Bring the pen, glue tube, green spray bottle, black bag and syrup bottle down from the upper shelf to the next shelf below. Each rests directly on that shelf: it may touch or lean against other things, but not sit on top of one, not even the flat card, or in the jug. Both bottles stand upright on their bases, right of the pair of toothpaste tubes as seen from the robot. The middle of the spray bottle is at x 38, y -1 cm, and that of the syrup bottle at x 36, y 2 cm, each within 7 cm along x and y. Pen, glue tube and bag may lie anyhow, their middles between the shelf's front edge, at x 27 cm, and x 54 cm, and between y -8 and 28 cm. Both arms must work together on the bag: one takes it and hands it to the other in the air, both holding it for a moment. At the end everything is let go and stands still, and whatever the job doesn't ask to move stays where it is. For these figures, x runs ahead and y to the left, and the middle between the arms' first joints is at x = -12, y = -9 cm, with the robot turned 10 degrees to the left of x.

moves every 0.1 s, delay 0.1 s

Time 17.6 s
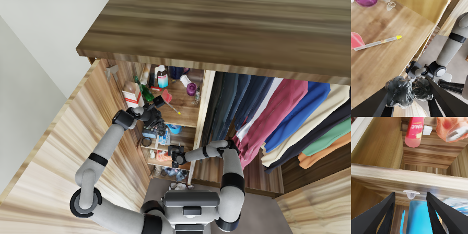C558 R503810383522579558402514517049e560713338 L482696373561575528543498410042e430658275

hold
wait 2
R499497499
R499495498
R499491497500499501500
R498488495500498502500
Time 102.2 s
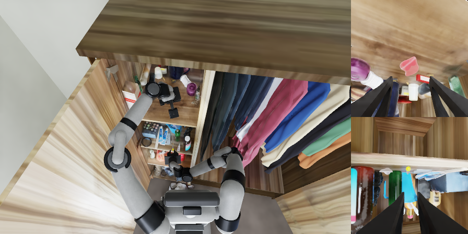C558 R491800375495550587400500494020e568725335 L490697403494590543403505476055e449656308

hold
hold
hold
hold
hold
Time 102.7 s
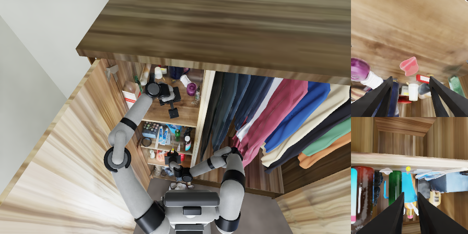C558 R491800375495550587400500494020e568725335 L490697403494590543403505476055e449656308

hold
hold
hold
hold
hold
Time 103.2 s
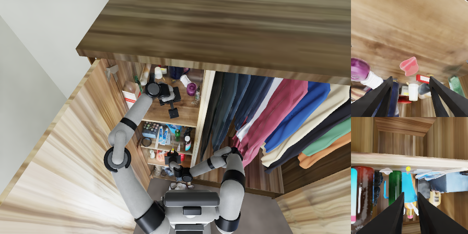C558 R491800375495550587400500494020e568725335 L490697403494590543403505476055e449656308

done
